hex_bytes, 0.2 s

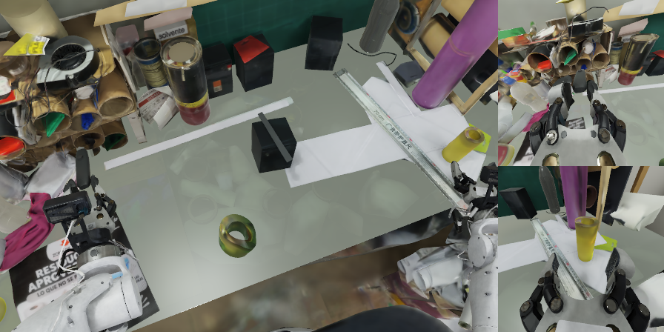R 602 889 421, 7 9 99, 100 0 -7, 91. L -335 685 278, -37 3 93, 92 12 36, 26. Camera 990, 0 91 42, 100 0 0

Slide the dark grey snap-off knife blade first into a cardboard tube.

8008008008008008004067BB77682F83B8E17B6FFF
